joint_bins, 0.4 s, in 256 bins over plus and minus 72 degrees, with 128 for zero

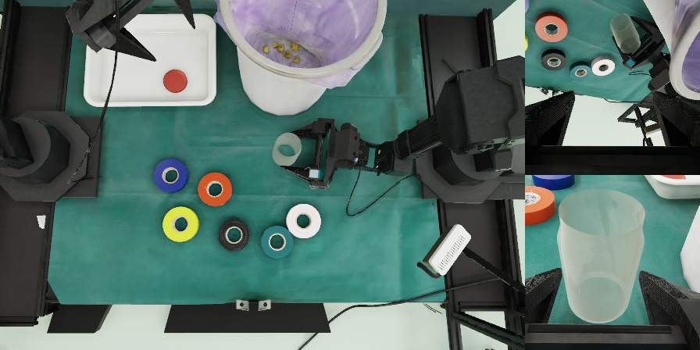R joints 5 28 62 12 -76 0, 12 -76 33, 13 96 -24, 99 -14 -1, 67. L joints 26 -10 -6 -19 88 -99, 96 117 346, -17 -40 -90, 56 -79 25, 66. Camera -165 0 785, 16 -3 -99, 0 -100 3

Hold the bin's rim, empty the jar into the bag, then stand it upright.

129 127 131 129 126 129 255 128 128 128 128 128 128 255
